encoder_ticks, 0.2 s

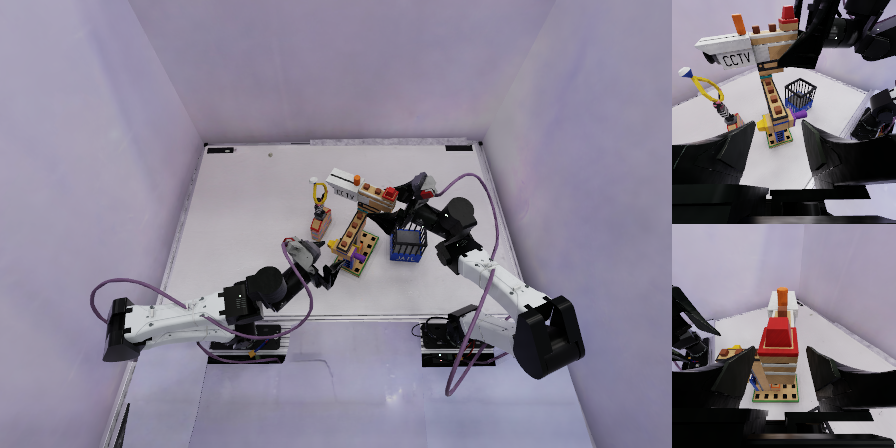R joints 21 63 34 38 -40 8, 282 -73 283, 46 88 12, 89 -46 -2, 81. L joints -76 39 27 11 -31 0, 155 51 252, 71 -70 -1, -70 -71 -1, 70. Camera -178 27 953, 51 1 -86, 0 -100 -2
2291,2763,2437,2484,1589,2135,81,1187,2497,2360,2176,1695,2046,70

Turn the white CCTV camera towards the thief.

2294,2763,2447,2480,1602,2134,82,1187,2497,2360,2176,1695,2046,71
